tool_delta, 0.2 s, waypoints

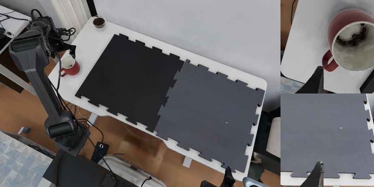R 319 607 -41, 30 65 69, 93 -2 -38, 88. L -402 810 528, -1 100 -5, 100 1 -1, 98. Camera 964, 0 93 36, 100 0 0

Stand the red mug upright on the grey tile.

R500500500500500500499 L508492497499503494501
